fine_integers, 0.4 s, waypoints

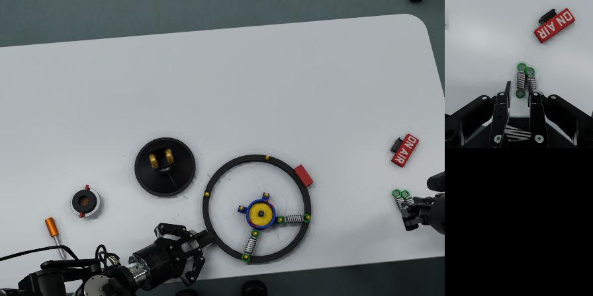R 281 -389 60, 33 13 -94, 24 -97 -5, 26. L 271 38 21, 34 -75 -57, 91 41 0, 20. Camera 159 14 1044, 28 -4 -96, -13 -99 0
28130,-38916,5998,-29846,-3589,-5308,2591,27137,3774,2051,12248,18965,-6360,2047

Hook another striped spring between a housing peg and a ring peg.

28149,-41813,3298,-29658,-5075,-6297,2731,27146,3774,2051,12245,18957,-6367,0
